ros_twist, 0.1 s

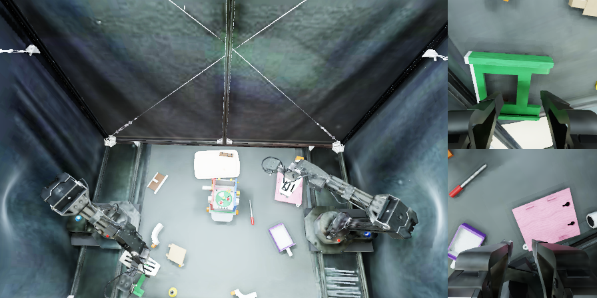R 147 -272 172, 0 -1 -100, 86 -51 0, 23. L -189 316 58, -35 14 -92, -34 -94 -1, 44. Camera -212 12 1254, 44 -1 -90, 2 -100 2

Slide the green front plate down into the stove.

right_twist: {linear: {x: 0.000, y: 0.000, z: 0.000}, angular: {x: 0.00, y: 0.00, z: 0.00}}
right_gripper: {position: 0.023}
left_twist: {linear: {x: -0.018, y: 0.000, z: -0.011}, angular: {x: -0.04, y: 0.04, z: -0.17}}
left_gripper: {position: 0.045}
